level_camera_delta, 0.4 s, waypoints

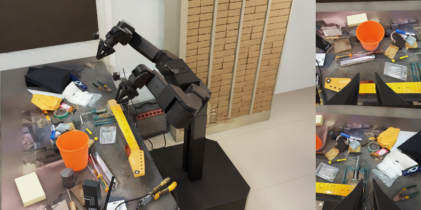R -325 926 1818, -63 72 -29, -42 0 91, 14. L -180 929 1396, -66 71 -24, -34 0 94, 24. Base. Camera 1267, 0 56 83, 100 0 0

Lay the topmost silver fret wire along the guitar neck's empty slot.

R500500500500500500501 L500500500500500500499 B509500500
